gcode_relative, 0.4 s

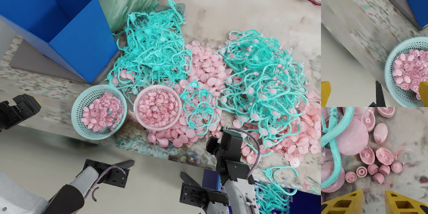R 244 -232 51, 43 -6 -90, -21 -98 -4, 21. L 160 450 310, 33 32 -89, 72 -69 1, 94. Camera 151 3 752, 27 6 -96, 22 -98 0

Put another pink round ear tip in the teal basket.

T1 G91 G1 X0.5 Y-0.4 Z-11.0 A0.0 B0.0 C0.0 S20.7
